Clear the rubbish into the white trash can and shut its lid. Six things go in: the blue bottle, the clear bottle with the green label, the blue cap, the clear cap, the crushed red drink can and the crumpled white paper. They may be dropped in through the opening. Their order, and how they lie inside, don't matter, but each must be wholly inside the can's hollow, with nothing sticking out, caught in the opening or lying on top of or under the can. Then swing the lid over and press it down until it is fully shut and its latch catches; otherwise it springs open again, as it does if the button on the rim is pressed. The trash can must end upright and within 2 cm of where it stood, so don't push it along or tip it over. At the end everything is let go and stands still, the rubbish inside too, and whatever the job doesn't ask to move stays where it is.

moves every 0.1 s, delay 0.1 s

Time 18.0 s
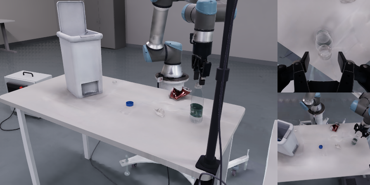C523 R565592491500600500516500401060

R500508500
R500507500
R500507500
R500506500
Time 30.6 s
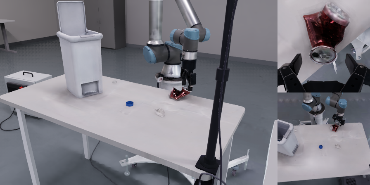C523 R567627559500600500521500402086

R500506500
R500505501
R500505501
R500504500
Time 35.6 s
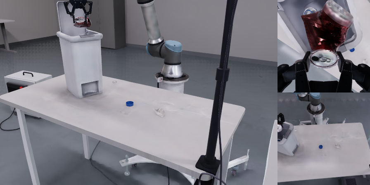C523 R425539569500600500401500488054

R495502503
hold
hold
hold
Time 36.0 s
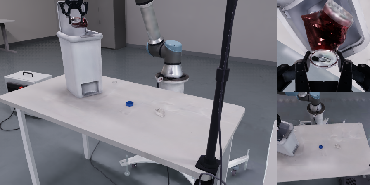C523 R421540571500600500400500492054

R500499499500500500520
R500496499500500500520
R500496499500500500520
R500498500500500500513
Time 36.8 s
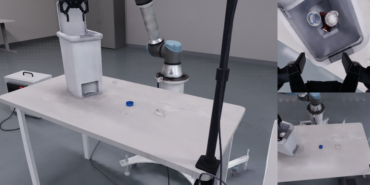C523 R421539571500600500400500492074

R514513473499498501500
R545535426498496502500
R562544409498495502500
R544528442499497501500
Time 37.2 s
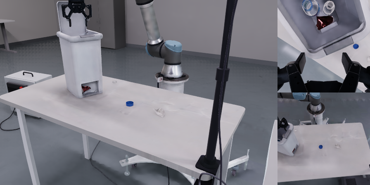C523 R430546556499600499401499489074

R514508484
hold
hold
hold
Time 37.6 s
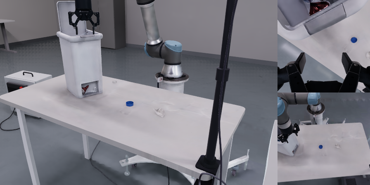C523 R437551546498600498401498487074

hold
hold
hold
hold
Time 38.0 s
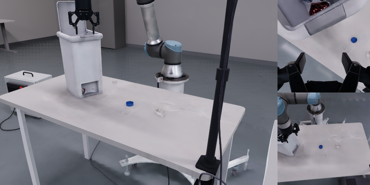C523 R437551546498600498401498487074

hold
R505506493500499500500
R519525473500497500500
R542552447500494500500
R567579428500492499500
R592599422501490499500
R566569450501493499500
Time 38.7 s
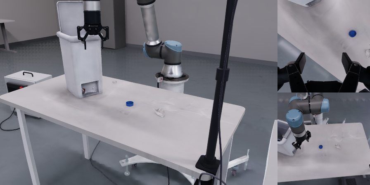C523 R453570527498600498402498480074

R579574456501492500500
R594584462501491499500
R586576468501492499500
R584569483501492499500
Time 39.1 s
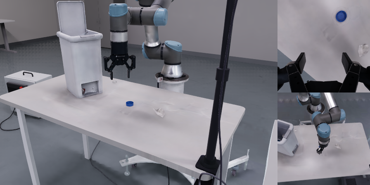C523 R484599510499600499405499469074

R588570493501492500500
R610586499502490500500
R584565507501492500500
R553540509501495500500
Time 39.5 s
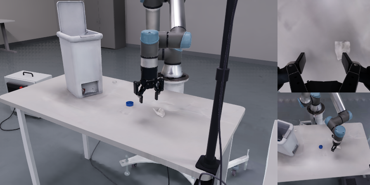C523 R516624507500600500409500459074

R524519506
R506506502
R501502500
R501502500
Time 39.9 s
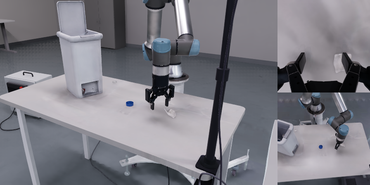C523 R526631509500600500410500457074

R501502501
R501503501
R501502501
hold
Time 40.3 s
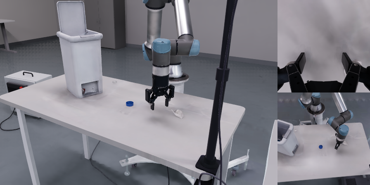C523 R526631509500600500410500457074

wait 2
R523500495500501500500
R565500489500503500500
R583500488500504500500
R555500494
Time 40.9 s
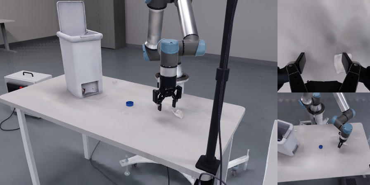C523 R539631507500600500409500459074

R516500499
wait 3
R499503500
R500506500
R500508500
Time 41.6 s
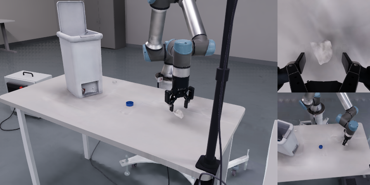C523 R548632505500600500408500460074

R500507500
R500507500
R500506500
R500506500
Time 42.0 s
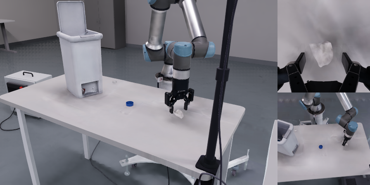C523 R548634505500600500408500460074

R500504500
R500504500
R500504500
R500504500
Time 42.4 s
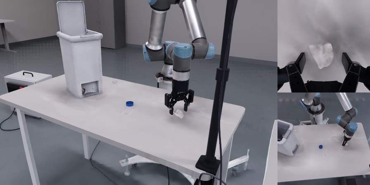C523 R548636505500600500408500460074

R500503501500500500460
R500502501500500500460
R500502500500500500460
R500501499500500500460
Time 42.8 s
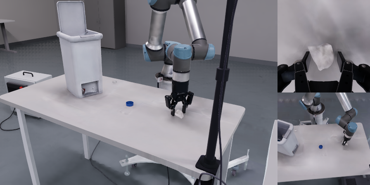C523 R548637506500600500408500460049

R500501500500500500460
R500500500500500500460
R500495500500500500460
R500490500500500500460
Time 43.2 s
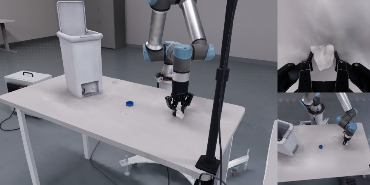C523 R548637505500600500408500460040

R500491500
R500494499
R500498499
hold
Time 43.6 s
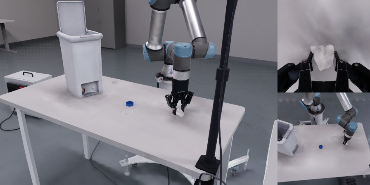C523 R548635506500600500408500460040

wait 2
R491492498499501500490
R466475495499506500490
R430449494498514500490
R395422500498521500490
R369400516497526501490
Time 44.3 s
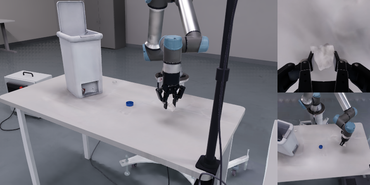C523 R532623504500600499405499470040

R409430516498518501490
R404422532498520501490
R394410554498523501490
R405418549498520501490
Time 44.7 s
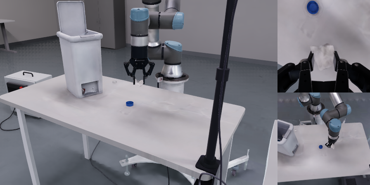C523 R494594513498600497400498496040

R417422563498519501490
R423420577498520501490
R433428569498518501490
R453441565499515501490
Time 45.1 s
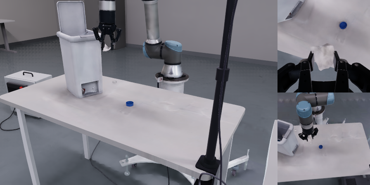C523 R461562538495600495403497523040

R465451559499512501490
R464450560499513501490
R486478527499505501490
R496495506
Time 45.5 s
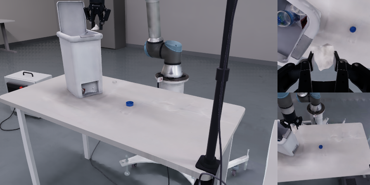C523 R449545558494600494407496537040

hold
hold
hold
R484502511501504499490
R451505536504513496490
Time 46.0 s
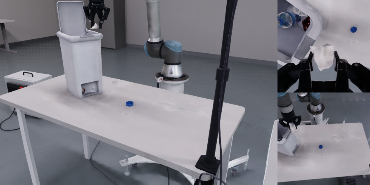C523 R448544560493600494408496538040

R423509563505521493490
R429509562505520493490
R463506536502511496490
R490502510501503499490
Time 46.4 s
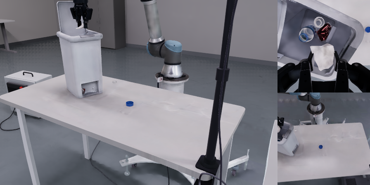C523 R426546578499600500417500556039

hold
hold
hold
hold
R501498500500500500531
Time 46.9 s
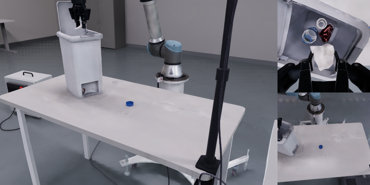C523 R425546580500600500418500557039

R501495500500500500531
R501495500500500500531
R500497500500500500522
R500500500500500500511
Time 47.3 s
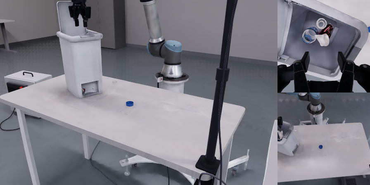C523 R425545580500600500418500557065

hold
hold
hold
R512503479498497502500
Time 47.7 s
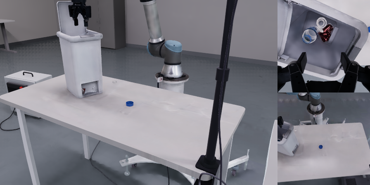C523 R425545580500600500418500557070

R543509437495491507500
R576514402491485510500
R577513413491486509500
R544507455495493505500
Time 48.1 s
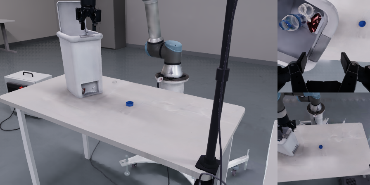C523 R442549557492599493412496547070

R513502489
hold
hold
hold
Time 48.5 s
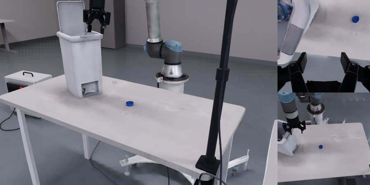C523 R449550550489599490410495544070

R503510495500498500500
R511536481501494499500
R524573465503489498500
R540607455505485496500
R555628458506482496500
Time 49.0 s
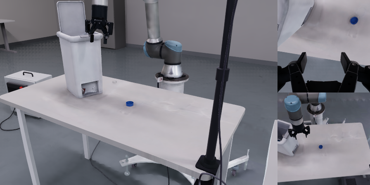C523 R454566542491599491407495536070

R566635469506481496500
R571631485506481496500
R567614499505482497500
R556589508504485497500
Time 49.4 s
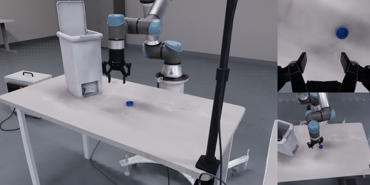C523 R477613532498600497401498513070

R536556509503490499500
R516525505502496499500
R504507501
hold
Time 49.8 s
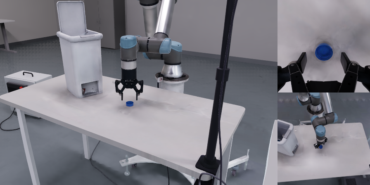C523 R489632534500600500400500502070

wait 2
R500504500
R500506500
R500508500
R500507500
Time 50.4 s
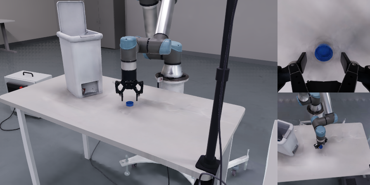C523 R489633534500600500400500502070

R500507500
R500506500
R500505500
R500504500
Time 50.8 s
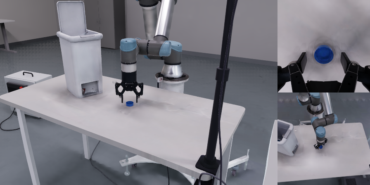C523 R489635534500600500400500502070

R500504501
R500504501
R500504501500500500460
R500503500500500500460
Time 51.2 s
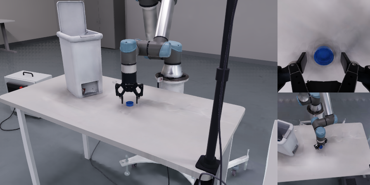C523 R489636534500600500400500502069

R500502500500500500460
R500501500500500500460
R500500500500500500461
R500500500500500500461
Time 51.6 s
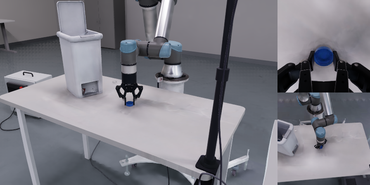C523 R489637534500600500400500502039

R500495500500500500461
R500490500
R500491500
R499494499
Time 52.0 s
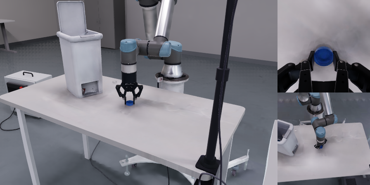C523 R489635534500600501400500502039

R500498500
R500498500
R494490498499501500490
R477467493498504501490
R455432491496507502490
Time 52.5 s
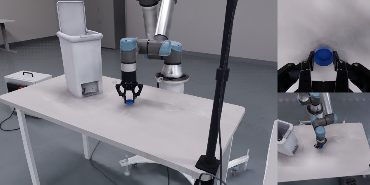C523 R488633533500600500400500503039

R435397496495510504490
R425371509494512504490
R449411511496509503490
R452405523496509503490
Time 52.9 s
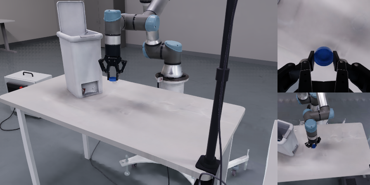C523 R466597533496600494401496515039

R454396537496510504490
R459405533496508504490
R471420538497507503490
R479431537498506502490
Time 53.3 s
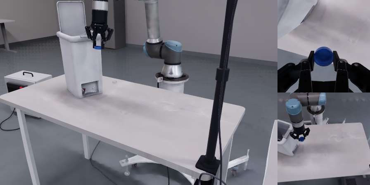C523 R452565544491599491404493526039

R479428539497507503490
R492467519499503502490
R498491506
hold
